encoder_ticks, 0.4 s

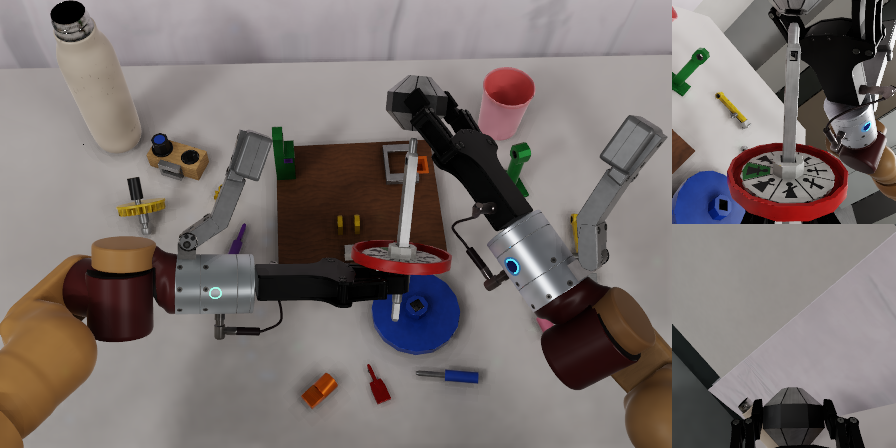R joints 29 28 -41 -86 79 -11 6, 614 -77 243, 86 47 21, 48 -58 -65, 54. L joints -60 34 82 -62 -92 24 -54, 489 -35 120, 3 -98 -17, -67 -15 73, 20. Camera 172 42 774, 51 -3 -86, -6 -100 0
2383,2366,1587,1072,2952,1925,2116,54,1368,2438,2981,1345,997,2319,1435,20

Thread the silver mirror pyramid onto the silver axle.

2367,2371,1585,1061,2947,1915,2117,13,1368,2438,2981,1345,997,2319,1435,0
